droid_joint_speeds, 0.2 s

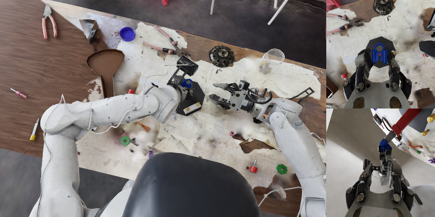R joints -21 -34 28 -91 106 39 27, 493 -89 192, 26 95 -18, -72 6 -69, 41. L joints 11 -61 -25 -108 31 46 -70, 504 14 157, 64 -29 -71, -41 -91 0, 44. Camera 159 27 868, 31 7 -95, 22 -98 0

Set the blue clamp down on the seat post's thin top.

[0.00, 0.00, 0.00, 0.00, 0.00, 0.00, 0.00, 0.65, 0.03, 0.00, 0.01, 0.00, 0.01, 0.00, 0.03, 1.00]
